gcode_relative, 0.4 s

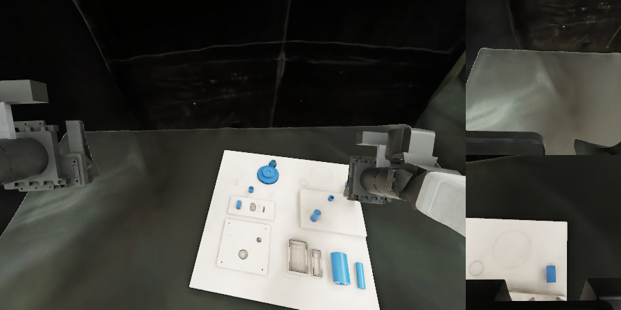R 338 -342 39, 59 -7 -81, -17 -98 -4, 26. L 334 249 215, 73 1 -69, -1 -100 -2, 74. Camera 86 -31 546, 63 -3 -78, -7 -100 -2

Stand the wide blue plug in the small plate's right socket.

T1 G91 G1 X-0.4 Y0.1 Z0.2 A-0.1 B-0.3 C0.1 S26.4
